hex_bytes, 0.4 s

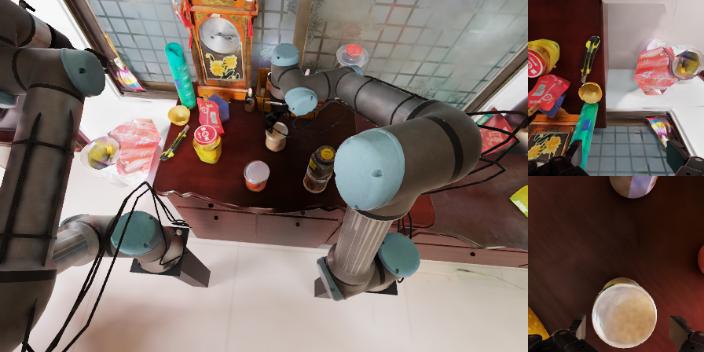R 71 828 642, 0 100 0, -73 0 -69, 87. L -447 530 589, 4 87 49, -100 0 8, 87. Camera 957, 2 89 46, 100 -2 0

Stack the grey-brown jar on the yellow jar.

87E7FA8BC800800800002800800800800800800000
